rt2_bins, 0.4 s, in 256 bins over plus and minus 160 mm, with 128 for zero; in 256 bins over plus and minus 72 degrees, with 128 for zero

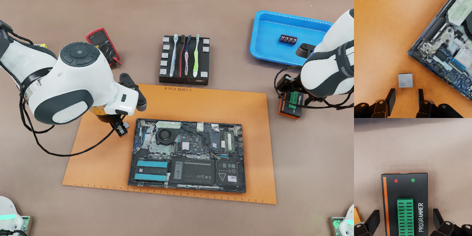R 401 -389 18, -1 0 -100, -32 -95 0, 85. L 284 205 22, -1 2 -100, -82 -58 0, 39. Camera -8 8 709, 43 1 -90, 2 -100 0

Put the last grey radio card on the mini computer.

0 128 128 128 128 128 128 11 128 128 128 127 128 128 139
